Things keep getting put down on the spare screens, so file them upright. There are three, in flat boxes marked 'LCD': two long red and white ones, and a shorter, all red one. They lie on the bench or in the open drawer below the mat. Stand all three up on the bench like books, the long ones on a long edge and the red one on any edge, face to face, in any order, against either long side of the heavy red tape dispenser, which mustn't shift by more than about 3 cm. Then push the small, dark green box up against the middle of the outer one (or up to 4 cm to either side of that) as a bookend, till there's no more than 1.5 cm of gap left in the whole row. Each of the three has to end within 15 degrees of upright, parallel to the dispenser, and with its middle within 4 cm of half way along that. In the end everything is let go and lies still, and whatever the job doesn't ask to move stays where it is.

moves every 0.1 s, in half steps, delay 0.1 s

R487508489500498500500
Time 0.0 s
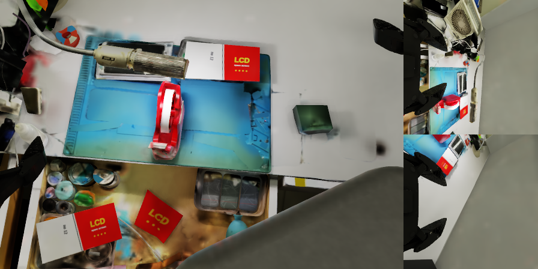C576 R582662350468559574592500540093e586656233 L419664295509559580599500488093e446653180

R477514480500496500500
R448534456502490501500
R425548441502484501500e485506408
R407564421501482503500e489498387
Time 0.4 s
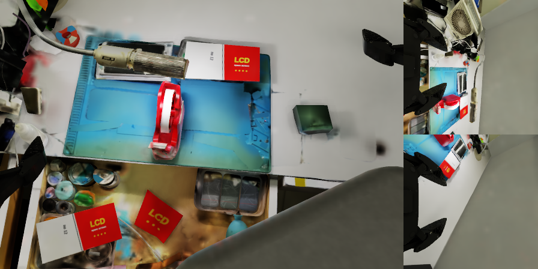C576 R575666345464558574590499544093e583656225 L419664295509559580599500488093e446653180

R407564416502482501500
R401570411499482502500
R401570411499480502500e504474393
R399570410499480502500e517466402
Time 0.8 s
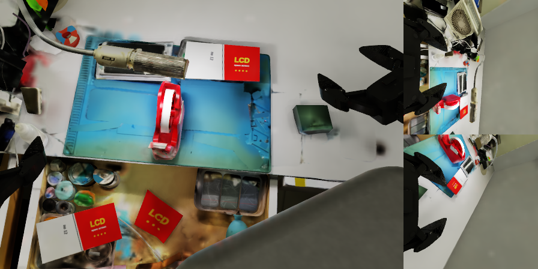C576 R556678330455555570584498555093e579654204 L419664295509559580599500488093e446653180

R402572409500480500500
R398572408499480502500
R400572408499480502500e530466443
R401570411499480502500e546470460
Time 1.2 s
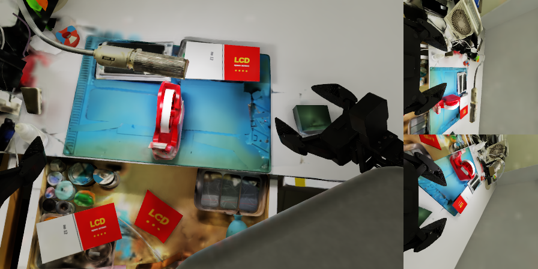C576 R537690314446553565576497565093e582648187 L419664295509559580599500488093e446653180

R400570408500480500500
R398568409499480502500
R398568408499480502500e534492499
R403568412500480500500e542498514
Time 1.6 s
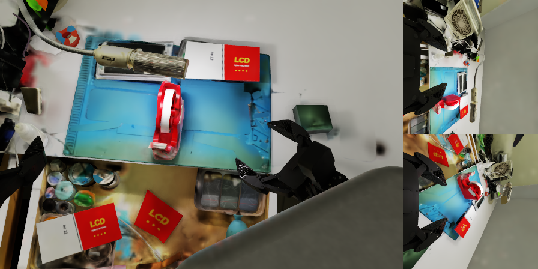C576 R517703297437552558567496575093e587644182 L419664295509559580599500488093e446653180

R399568410500478500500
R394562417496482498500
R396562417494486495500e489518526
R390556424491492491500e479522530
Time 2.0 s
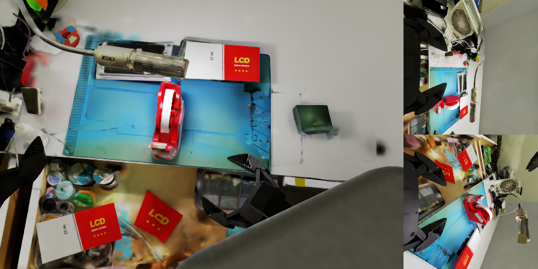C576 R498716281432553550557496582093e589645184 L419664295509559580599500488093e446653180

R390560424487492487500
R391548431486496488500
R403542439486498488500
R432530457489498490500e468518533
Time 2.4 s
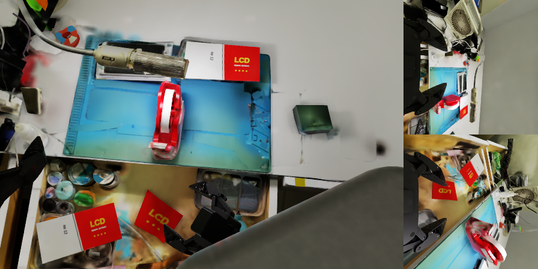C576 R478728266436564542554499584093e580649188 L419664295509559580599500488093e446653180

R454516475494498495500e493520541
R481506493
R491500496
hold
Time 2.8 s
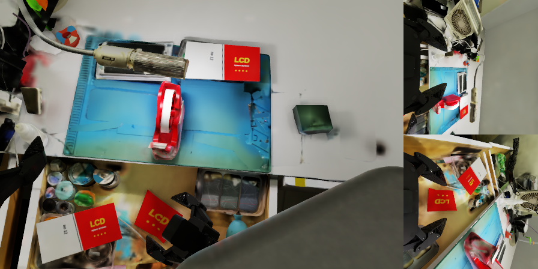C576 R471731262438568539554500584093e576651193 L419664295509559580599500488093e446653180

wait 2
R495516497
R489532495
R486548497e496516540
R485556504e496520554
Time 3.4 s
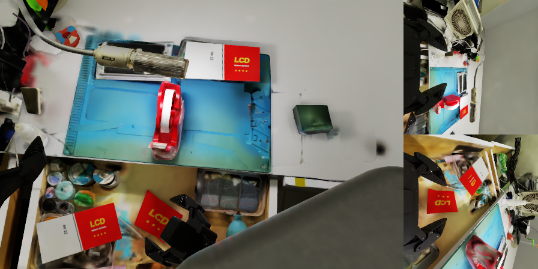C576 R469736261438568539554501584093e575652195 L419664295509559580599500488093e446653180

R488548510
R489536508
R491518505
R496508503e515508534
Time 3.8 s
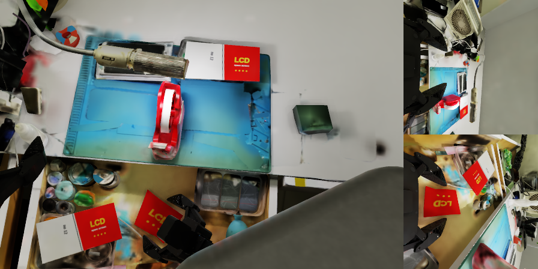C576 R467744262438568539554500584093e574655202 L419664295509559580599500488093e446653180

R497502501500500500474e518508531
R499500502503496499474
R496498498502498501478
R501500498500500500487
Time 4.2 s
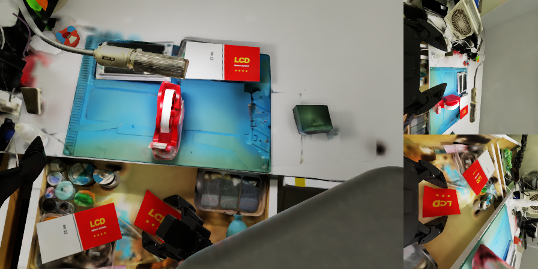C576 R466745263438568539553500585081e575656206 L419664295509559580599500488093e446653180

R500500500500500500487
R500500500500500500487
R500474500
R500450500
R496436500
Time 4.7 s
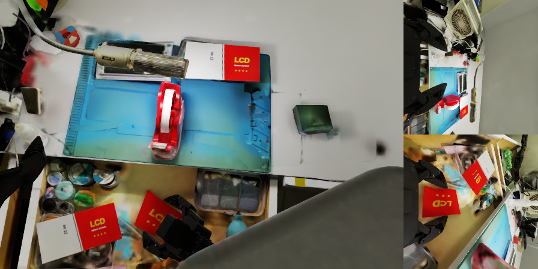C576 R467742263438568539554500584081e576655206 L419664295509559580599500488093e446653180

R496440498e526500506
R499464497e521502512
R497486501
hold
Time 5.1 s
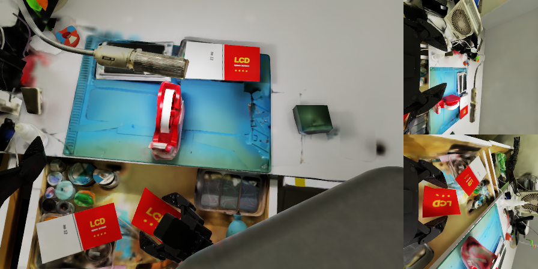C576 R467733263438568539554500584081e580655206 L419664295509559580599500488093e446652180

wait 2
R503496504504494500490 L503514490496508503500
R506492505510488498490 L505528480495516506500
R515484514525474494490 L506562456486530511500
R518476518535460493490e560500568 L509586436480544514500
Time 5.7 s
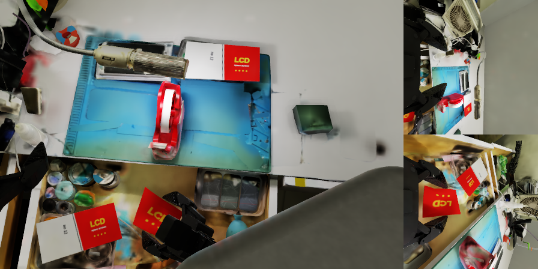C576 R468732263436567539548495588081e583655209 L421667293515561577598503479093e444650175

R525472521540452491490e569494581 L507608419475552519500
R525468526543450490490 L507616414474556521500e429428432
R524468523545450491490 L508620411472558520500e421428452
R524468523545448491490 L511618410472560520500
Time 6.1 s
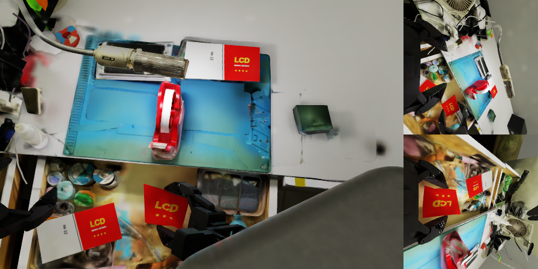C576 R473727267428561534516466593081e596654223 L423687278532575558582510443093e433639163

R526470524544448488490 L514618409472560520500
R527470527546450489490 L515618411472560520500
R528470525545450491490 L515608416475556519500
R531472524544450488490 L514600422476552517500
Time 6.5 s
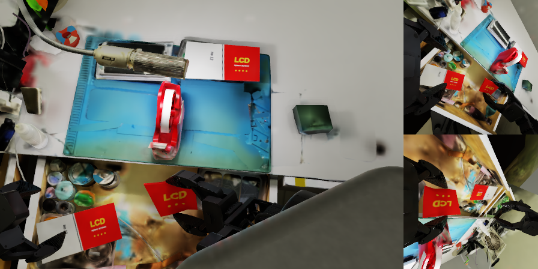C576 R478721271421557525481439577081e606648238 L425710262538588529549507413093e419629162

R530472526544450488490 L512572444483536512500
R528470525545450491490 L508544466490524506500
R531472528546450489490 L504520487496512503500
R532474529544450488490 L500506496
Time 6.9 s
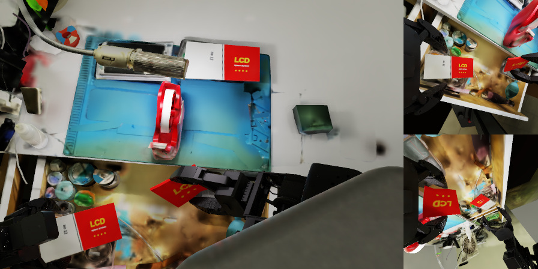C576 R484715275418556513453422542081e613639251 L427722252536593511528501404093e412626166

R530472530544450488490
R531474531546450489490
R531472533546450489490
R531472533544452488490e506462538
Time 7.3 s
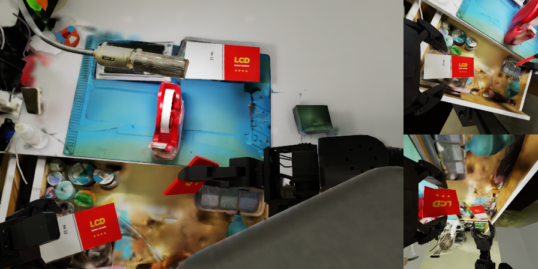C576 R490710279420560501440420496081e616630261 L427723251536593511527501404093e411626166

R525472535546452489490e499464538
R523472538545452491490
R513478551544450488490
R509488558543450485490
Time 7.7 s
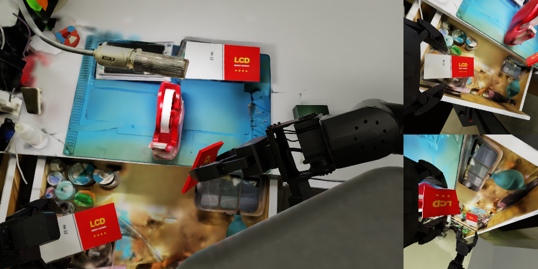C576 R496706284427568493443434452081e615623270 L427722251536593511527501404093e411626166

R498490568543450485490
R498496572542450483490
R491498572541454485490
R491500569538456485490
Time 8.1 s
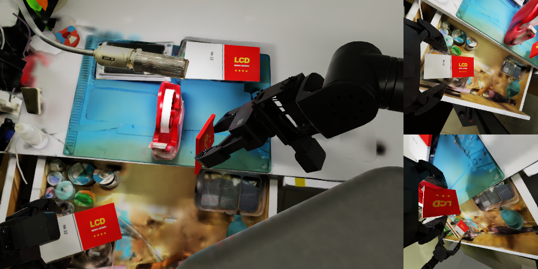C576 R496705297438578490461459417081e606616281 L427722251536593511527501404093e411625166

R483512548529468487490
R473518536520478492490
R470530516509488495490
R470534512
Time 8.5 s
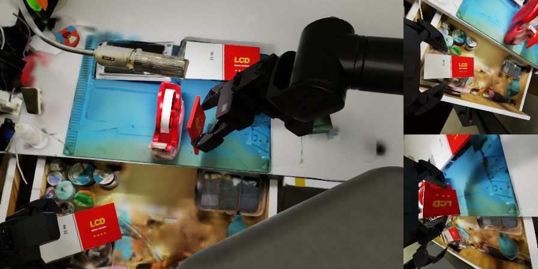C576 R492708306445584493478477405081e596613288 L427722251536593511527501404093e411625166

R476530504
R485526499
R491518500
R496512500
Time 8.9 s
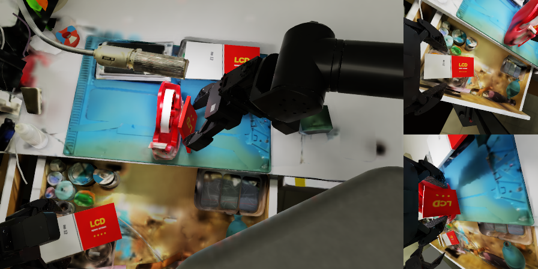C576 R488713308446584493478478405081e590615288 L427722251536593511527501404093e411625166

R498506499500500500514
R499502497500500500513
R508490497500500500510
R519480498500500500505
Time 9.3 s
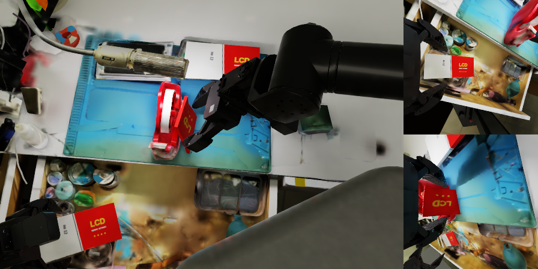C576 R488713307446584493478478405091e591614288 L427722251536593511527501404093e411625166

R538464503
R548450506
R541454507
R527466504
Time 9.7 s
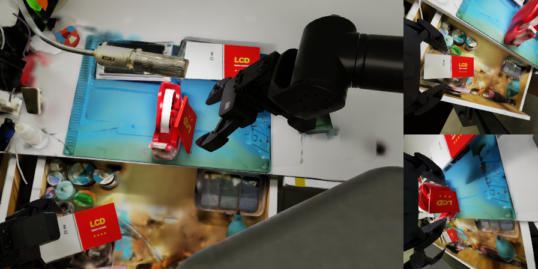C576 R496707307446584493478478405092e597611288 L427722251536593511527501404093e411625166

R512482499
R504494500
hold
hold
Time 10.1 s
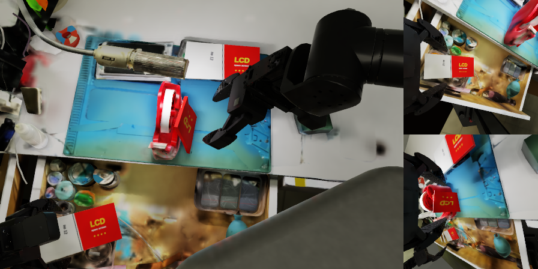C576 R498704308446584493478478405092e601609287 L427722251536593511527501404093e411626167

hold
L503516504
L508530506
L513544504
L515552505497500496500
L514546503
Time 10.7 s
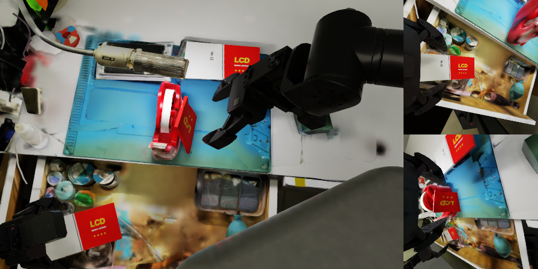C576 R498704308446584493478478405092e601609287 L428729253535593511527501404093e412628169

L510536503
L508520502
L504508500
L504502502500500500480
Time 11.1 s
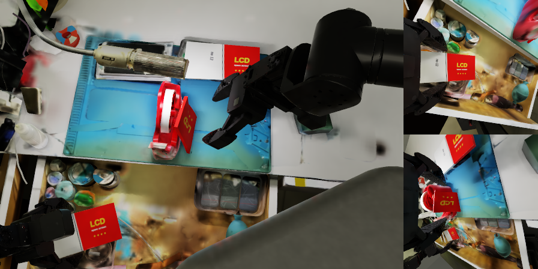C576 R498704308446584493478478405092e601609287 L430734253536593510527500404093e413631171

L502502501500500500480
L503502499500500500483
L503502499500500500488
L503502499500500500488
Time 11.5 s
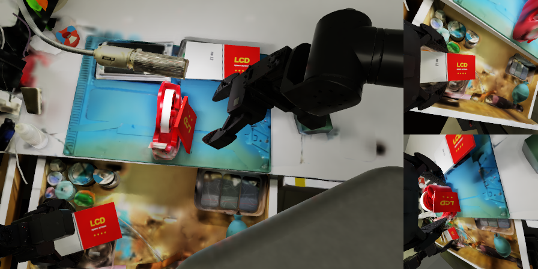C576 R498704308446584493478478405092e601609287 L430734253536593510526500404085e413631171

L503502499500500500488
L503480499
L503458499
L499430502
L495412502
L496424503
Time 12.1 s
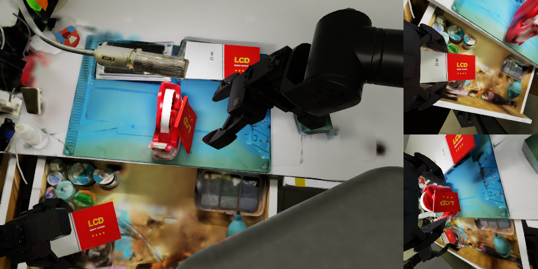C576 R498704308446584493478478405092e601609287 L431723253537593510527499404085e412628168

L496444503
L498472499
L497488501
L496498498
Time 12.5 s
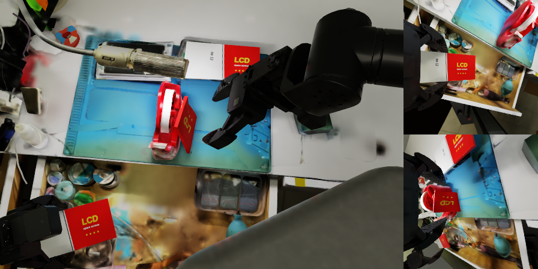C576 R498704308446584493478478405092e601609288 L430716253536593510527500404085e411625166

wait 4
R504496488493502496493 L520496501506506496490
R505492476487504494493 L538494503512512493490
R507482454478508487473 L580490506527524486490
R509476436469510482476 L612486508538534481490
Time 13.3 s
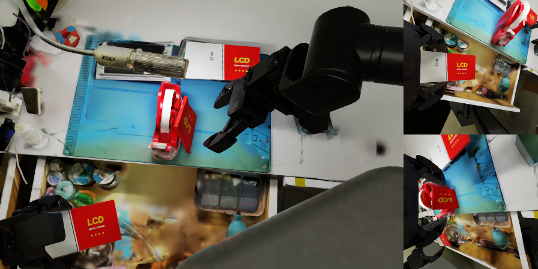C576 R500703303450585488475472407086e600609288 L436714254540590514520507402085e412624164

R507468423463512480462 L637486503543540477490
R513468419460514478473 L643486504545544476490
R512468417458514477475 L646486503545544476490
R514472418459514475486 L644486506545544476490
